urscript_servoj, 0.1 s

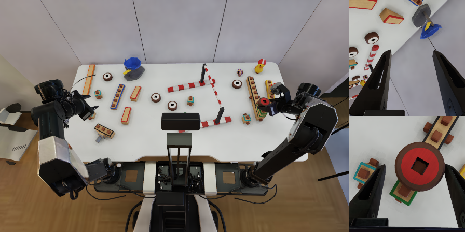R joints -31 98 -56 27 39 -57, 306 -396 97, 56 38 -73, 54 -84 -2, 68. L joints 24 71 -68 50 -22 -108, 230 361 214, 67 -14 -73, 65 60 47, 48. Camera -173 1 859, 47 3 -88, 3 -100 -2
servoj([-0.5416, 1.7119, -0.9725, 0.4734, 0.6771, -0.9915]) # right
rq_move(75) # right
servoj([0.4195, 1.2454, -1.1911, 0.8755, -0.3923, -1.8862]) # left
rq_move(129) # left

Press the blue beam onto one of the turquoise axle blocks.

servoj([-0.5668, 1.6166, -1.1235, 0.7329, 0.6738, -1.0841]) # right
rq_move(74) # right
servoj([0.3441, 1.3130, -1.1573, 0.7829, -0.3382, -1.6503]) # left
rq_move(127) # left
